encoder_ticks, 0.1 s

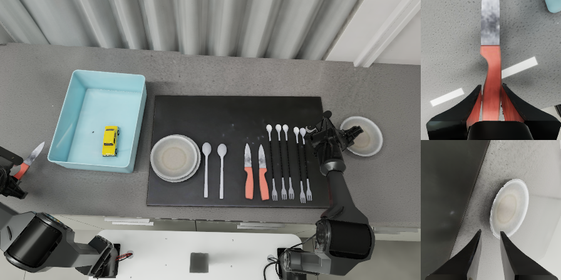R joints -6 93 -65 -42 51 -9, 353 -436 69, 29 -57 -77, 34 -69 64, 24. L joints 59 89 -70 -14 65 94, 194 555 62, 24 10 -97, -43 -88 -20, 24. Camera 0 -1 921, 38 -2 -93, 3 -100 3
1975,3104,1312,1570,2632,1950,24,2724,3063,1256,1893,2787,3114,24

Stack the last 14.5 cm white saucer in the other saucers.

1969,3112,1315,1564,2621,1961,25,2728,3053,1251,1889,2790,3117,0
